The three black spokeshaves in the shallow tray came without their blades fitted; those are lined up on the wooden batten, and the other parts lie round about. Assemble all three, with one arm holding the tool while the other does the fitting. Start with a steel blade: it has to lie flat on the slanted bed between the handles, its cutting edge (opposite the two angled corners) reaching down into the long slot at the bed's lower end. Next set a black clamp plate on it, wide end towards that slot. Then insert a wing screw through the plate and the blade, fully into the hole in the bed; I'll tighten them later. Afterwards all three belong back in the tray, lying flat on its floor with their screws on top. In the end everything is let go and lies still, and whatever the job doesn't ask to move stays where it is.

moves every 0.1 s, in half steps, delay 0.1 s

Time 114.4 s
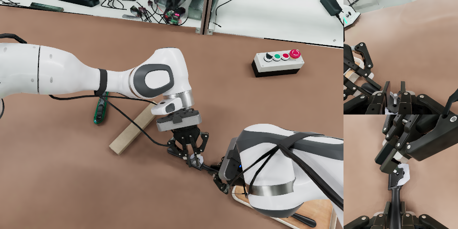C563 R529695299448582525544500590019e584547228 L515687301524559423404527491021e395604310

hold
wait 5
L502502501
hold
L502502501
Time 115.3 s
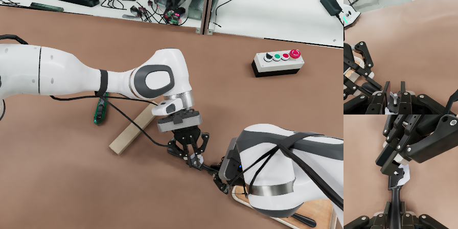C563 R529695299448582525544500590019e584547228 L515687301524559423404527491021e395604310

L502502501
L501504503
L503506503
L503504503
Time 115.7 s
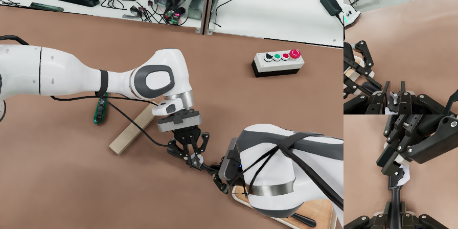C563 R529695299448582525544500590019e584547228 L516688302524559423404527491021e395605310

L501502503
L501500504
L501500504
hold
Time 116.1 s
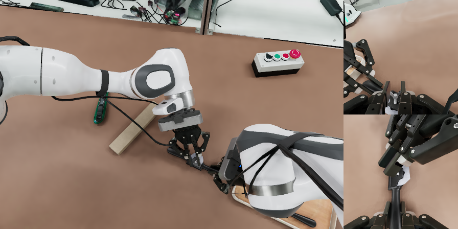C563 R529695299448582525544500590019e584547228 L516688302524559423404527491021e396605310

hold
L501502503
L501504504
L501506504
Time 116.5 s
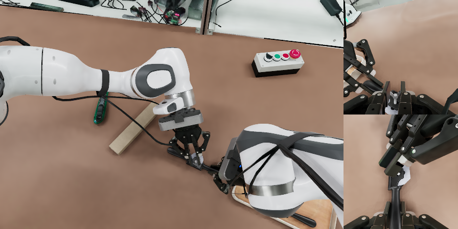C563 R529695299448582525544500590019e584547228 L516688302524559423404527491021e396606310

L502508505
L502510505
L503508503e508494496
L503506503e508494496
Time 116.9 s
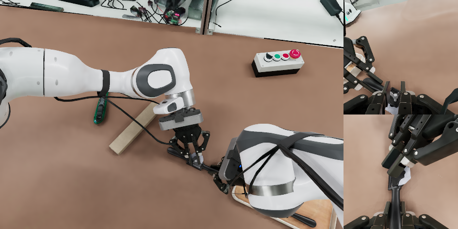C563 R529695299448582525544500590019e584547228 L516689303524559423404527491021e397606309

L503506503
L501504503
L501502503
hold
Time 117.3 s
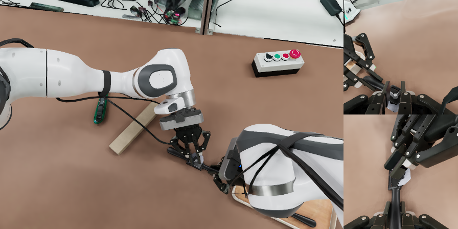C563 R529695299448582525544500590019e584547228 L517690304524559423404527491021e399606309

hold
hold
hold
hold
L500500500501500498514
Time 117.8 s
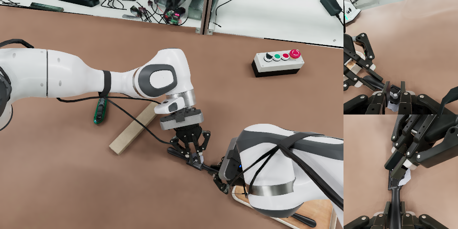C563 R529695299448582525544500590019e584547228 L517690304524559423404527491021e399607309

L500500500503500499509
L500500500502500501509
hold
L495486507
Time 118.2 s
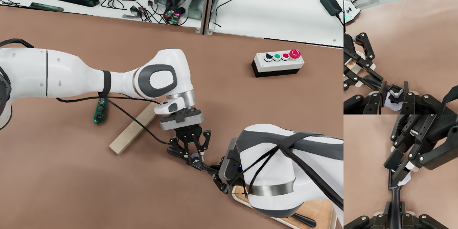C563 R529695299448582525544500590019e584547228 L517690304524559423404528492030e399606309

L494474517
R503498499 L486436538
R503494499497500501490 L482410551
R503470499490500505490 L480400556
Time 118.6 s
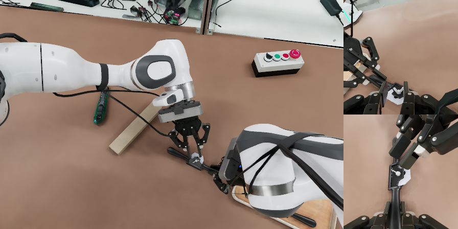C563 R529695299448582525544501590019e586546227 L515679311524560424404528491030e398603309

R502446501485500507490 L482410551
R501428503484500509490 L491444531
R501430503486500510490 L495468519
R501462496489498507490 L501490504
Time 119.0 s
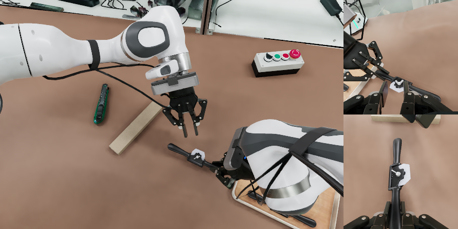C563 R529685299444581516544513589019e591543226 L512666319524560423404528492030e397598309

R500480500
R499492502
R497492501
R499492502
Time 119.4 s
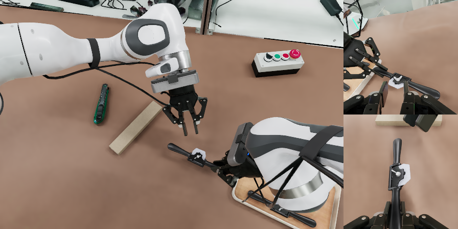C563 R530683299443581514543515589019e593541224 L512666319524560423404527492030e398598308

R499492502
R499492502
R499496502
R502498501
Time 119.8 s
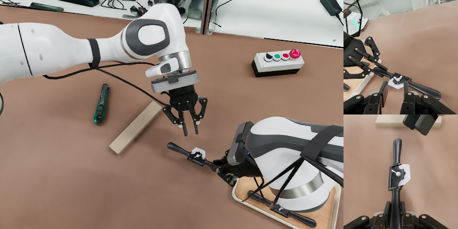C563 R529682300443581514543515589019e594541224 L512666319524560423404527492030e398599308

hold
hold
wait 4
R510500497
R522500493
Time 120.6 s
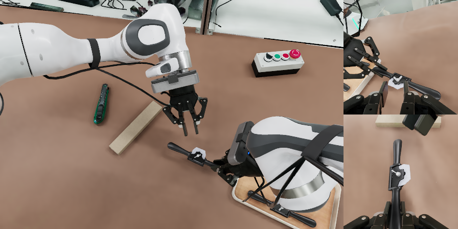C563 R530682299443581514544515589019e595540224 L512666319524560423404527492030e398599308

R550500486497500501490
R568498482
R594498475497498503490
R606498470
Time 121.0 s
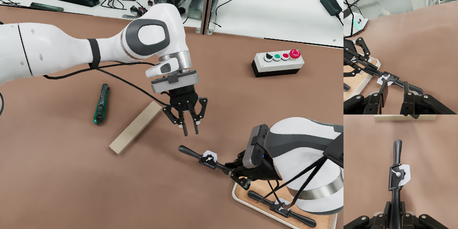C563 R544682296443581513544516588019e600537222 L512666319524560423404527492030e398599308

R612498466497498503490
R610498467496498505490
R607498469496498505490
R609498469
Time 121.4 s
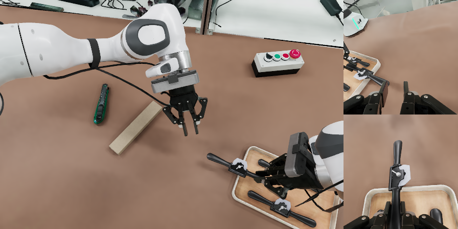C563 R567682289441580511543519588019e610533217 L512666319524560423404527492030e398599308

R609496469497498503490
R608496467496498505490
R599498472496498505490
R592498476
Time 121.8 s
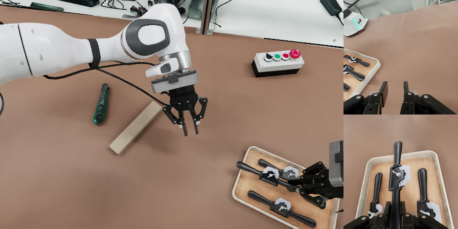C563 R590682283440579509542522588019e619531214 L512666319524560423404527492030e398599308

R559506483
R541514487504498499490
R514540490513498494490
R504558495520500490490
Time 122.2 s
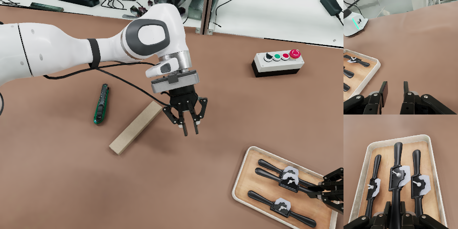C563 R599685280440579511541519589019e621531215 L512666319524560423404527492030e398599308

R494550494516500491490
R491528495510500495490
R493506495510502497490
R494508487512502496490
